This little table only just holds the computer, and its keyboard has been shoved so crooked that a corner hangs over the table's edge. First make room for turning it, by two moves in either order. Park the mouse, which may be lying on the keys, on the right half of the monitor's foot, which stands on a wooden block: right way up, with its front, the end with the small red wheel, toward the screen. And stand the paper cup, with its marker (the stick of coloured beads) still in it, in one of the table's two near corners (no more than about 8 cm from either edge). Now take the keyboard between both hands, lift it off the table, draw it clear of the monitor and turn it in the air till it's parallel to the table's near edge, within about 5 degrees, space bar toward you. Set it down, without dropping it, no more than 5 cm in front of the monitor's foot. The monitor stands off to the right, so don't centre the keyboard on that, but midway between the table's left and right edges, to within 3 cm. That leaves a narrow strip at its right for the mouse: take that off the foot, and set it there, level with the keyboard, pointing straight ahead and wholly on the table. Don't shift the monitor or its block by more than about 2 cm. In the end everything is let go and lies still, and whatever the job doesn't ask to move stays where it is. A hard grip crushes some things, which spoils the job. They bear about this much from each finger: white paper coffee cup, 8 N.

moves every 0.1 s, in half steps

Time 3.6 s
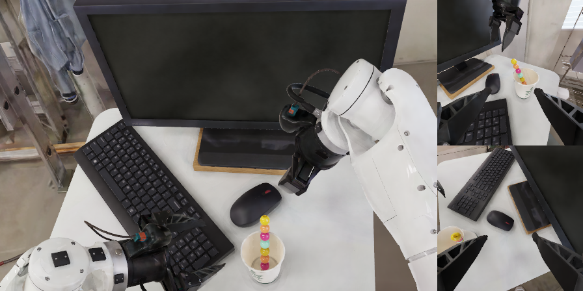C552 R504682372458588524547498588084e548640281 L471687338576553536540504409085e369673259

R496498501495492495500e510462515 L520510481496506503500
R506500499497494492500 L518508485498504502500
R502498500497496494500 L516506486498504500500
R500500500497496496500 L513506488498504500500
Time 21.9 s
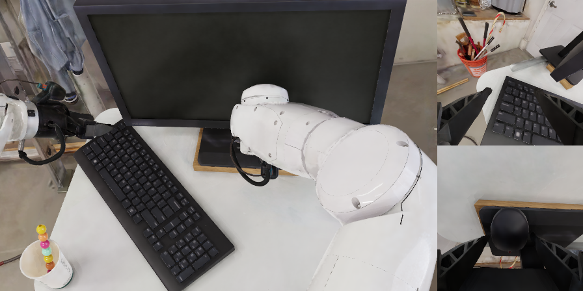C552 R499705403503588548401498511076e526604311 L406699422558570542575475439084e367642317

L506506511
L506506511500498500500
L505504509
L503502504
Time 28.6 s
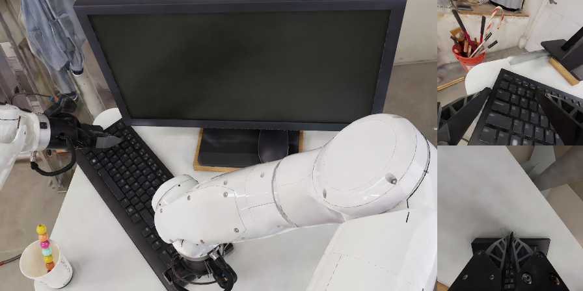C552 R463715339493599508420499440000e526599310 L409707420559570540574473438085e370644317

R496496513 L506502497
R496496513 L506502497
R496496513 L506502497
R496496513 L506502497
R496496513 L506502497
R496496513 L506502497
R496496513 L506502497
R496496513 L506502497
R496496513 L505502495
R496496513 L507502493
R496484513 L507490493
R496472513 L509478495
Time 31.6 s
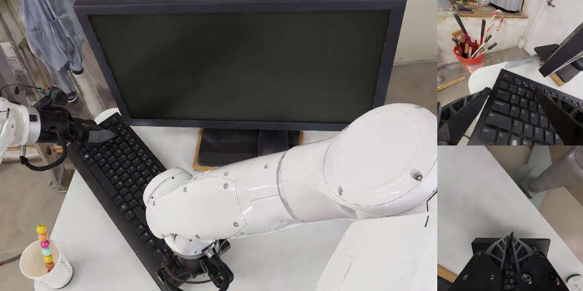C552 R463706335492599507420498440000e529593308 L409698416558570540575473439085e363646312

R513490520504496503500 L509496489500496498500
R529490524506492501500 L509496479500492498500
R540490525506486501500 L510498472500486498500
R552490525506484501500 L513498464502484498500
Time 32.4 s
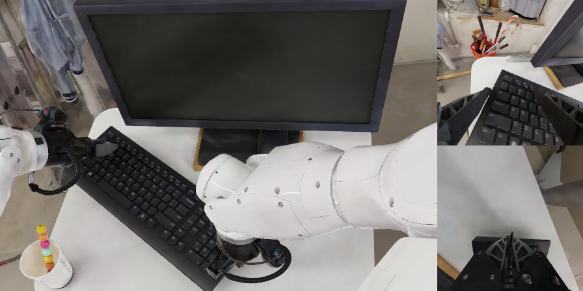C552 R482706339490599505438498421000e539590300 L410698405546570554588473460085e362661294

R560490538506482501500 L522498455500482498500
R555492537504482501500 L524498456501482496500
R554492539504482501500e495474493 L527498460501480496500
R552492543506480501500e492476497 L529500460499480496500
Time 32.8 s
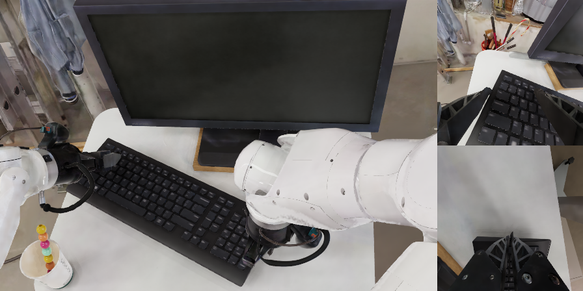C552 R493706344489599504450498413000e540587297 L412698398536570561593474475085e368668284

R553492545506478499500 L533498459501482496500
R550494544504480499500 L533498461501482496500
R549494546504480499500 L535500461501482496500e533520459
R545494548504478501500 L537498463501482494500e523514463
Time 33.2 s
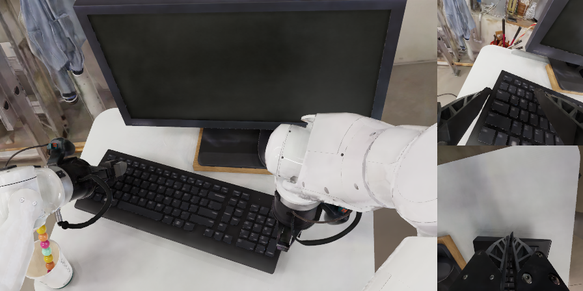C552 R504706352489599504465500406000e539586298 L415699391526569567596473490085e376674275

R545494548504478501500 L539500462499482496500
R542498545502480500500 L542500464499482496500
R540500541502480500500 L544500466501484496500e524508471
R529508536502484502500 L539506473501486496500e501502480
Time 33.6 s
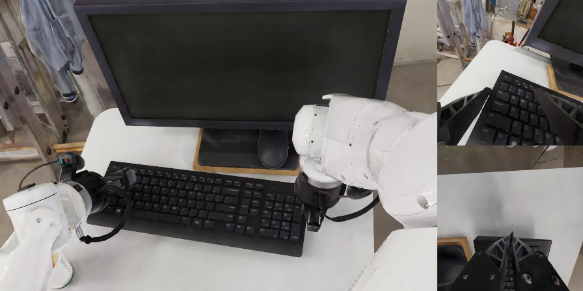C552 R514706360489599503479501402000e537587301 L420700385516569570596473505085e383676268

R520514532502488502500 L535514477502492498500
R505528522500492502500 L525526489
R496534515 L520534497
R489524508 L514526502
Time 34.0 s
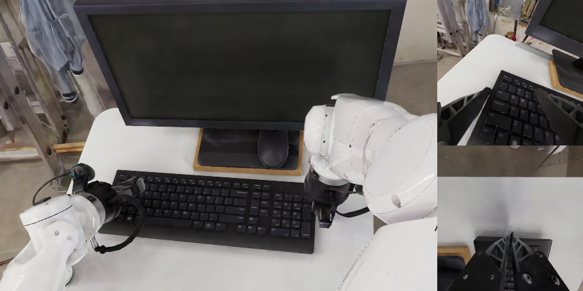C552 R518712363489599502483500401000e535592304 L423705383514569571596472508085e382676267

R485514508 L510518501
R485514510 L510516503e481496509
R485510506 L510512501e481496511
R485500506 L510504499
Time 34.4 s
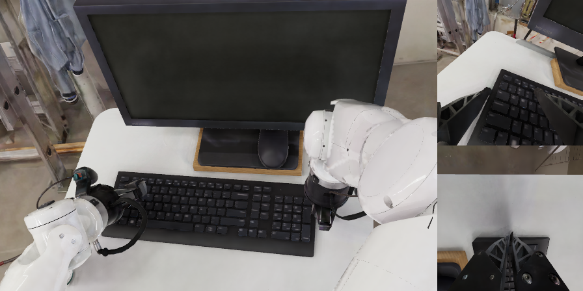C552 R518715363489599502483500401000e534595305 L423708383514568572596472507085e379676267

R485496506 L510500499
R493496505 L502500500
R497496504 L496500501
R499496504 L496500503
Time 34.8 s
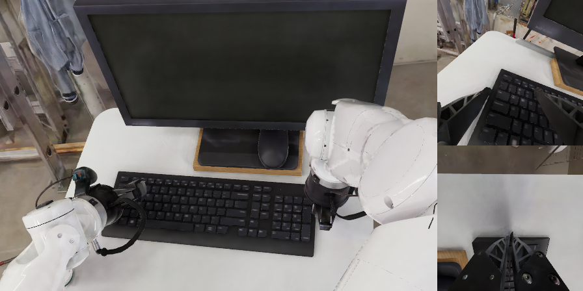C552 R518715363488599502483500401000e535595304 L423708383516568571596471506085e378675267

R504498501 L490500503
R510498501 L484500504
R514498500 L480500505
R518498500 L476500505
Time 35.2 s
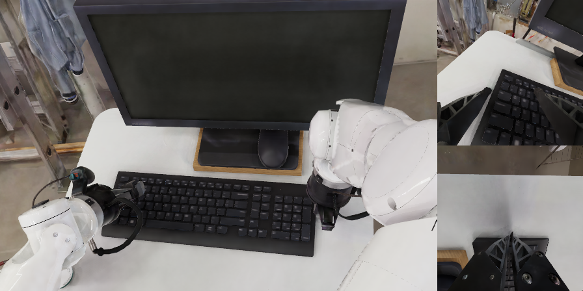C552 R518715363487599503484500401000e535595304 L421708383517568571595471506085e377675267

R514498500 L482500504e483494506
R510498501 L488500504e485496506
R506498503 L490498503
R506498503 L493496505
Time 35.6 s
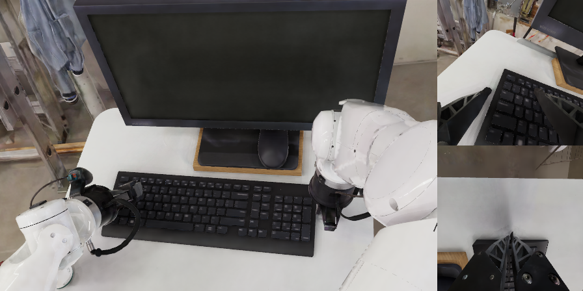C552 R519715363487599503484500401000e536595304 L421708383517569571595471506085e375675268

R506498501 L491496505
R506498501 L493496505
R504498501 L494496503
L496498503
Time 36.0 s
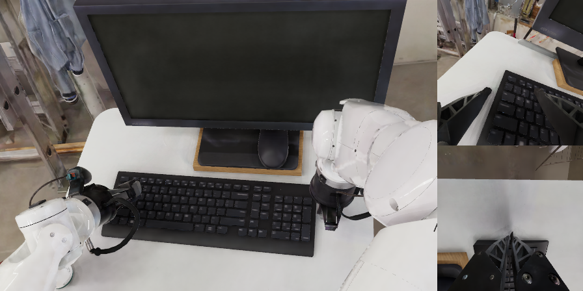C552 R520715363487599503484501401000e536594303 L420708384516568571596471506085e375675268

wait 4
R504482499502508502500 L496476501
R506462499504516503500 L494450501
R499458504505520505500 L487430506
R491464509507522505500 L477428507
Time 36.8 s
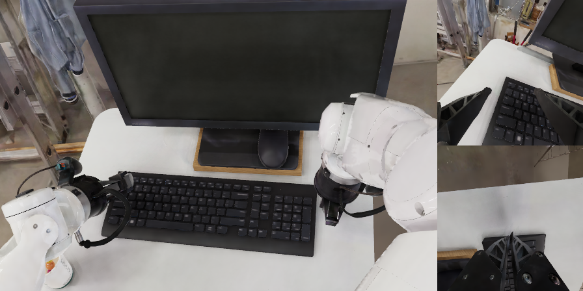C552 R521709364486599507472503404000e539591300 L417699384516569571596472506085e375674269

R487468510507524505500 L471428506e477490523
R489480506503514504500 L484454504e466486521
R487488510503512504517 L473458508
R484490514505520505517 L464452505
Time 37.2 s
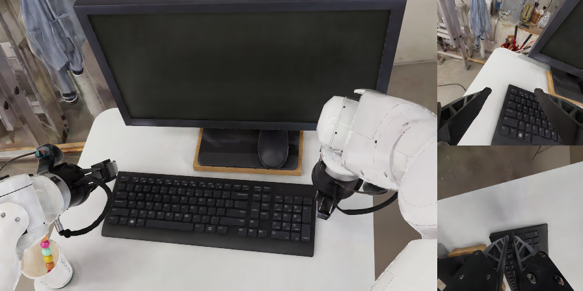C552 R520705366485598512459505409010e541589298 L412689384516569570596472506085e370672273

R480486515507522507512 L451438511e459480524
R485490508505512505500 L469458508e451476523
R482488513505520505511 L469462508
R477482521507532507511 L471458506
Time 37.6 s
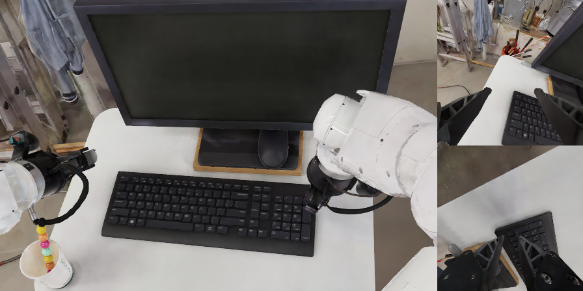C552 R517703369485597519444507417024e543589296 L405681386516569571596471506085e364669276

R471478524507534509517 L477466507e460474517
R471478524507534509512 L492486503e451470513
R471482524509534509516
R471486522507534509510 L504500497
